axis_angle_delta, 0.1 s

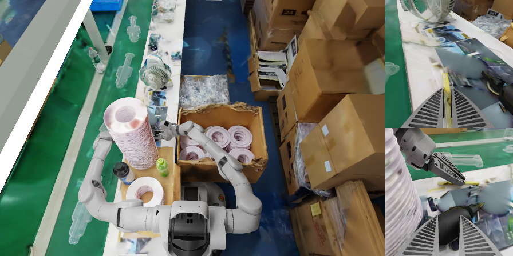R 600 256 36, 23 74 -64, 96 -30 0, 37. L 679 391 19, 70 -31 -64, -40 -92 1, 14. Camera -122 -3 1321, 52 0 -86, 2 -100 1

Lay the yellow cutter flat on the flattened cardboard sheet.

right position: -0.2 -0.6 -0.7; rotation: -0.47 0.44 0.77 1.1; gripper: 3.6
left position: 0.0 0.0 0.6; rotation: 0.79 0.53 -0.30 0.1; gripper: 0.7
